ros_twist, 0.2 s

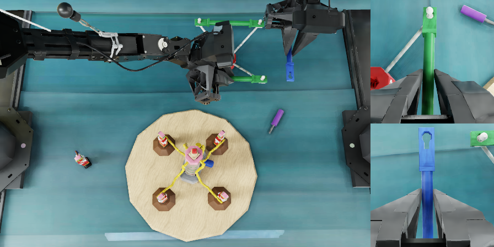R 211 -237 101, -43 3 -90, 7 100 0, 11. L 153 -99 85, -1 -77 -64, -100 1 0, 11. Camera -160 12 775, 28 -1 -96, 0 -100 1

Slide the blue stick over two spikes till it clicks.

right_twist: {linear: {x: 0.006, y: 0.102, z: 0.067}, angular: {x: 0.00, y: 0.00, z: 0.10}}
right_gripper: {position: 0.000}
left_twist: {linear: {x: -0.003, y: 0.006, z: -0.007}, angular: {x: 0.02, y: -0.01, z: -0.03}}
left_gripper: {position: 0.001}
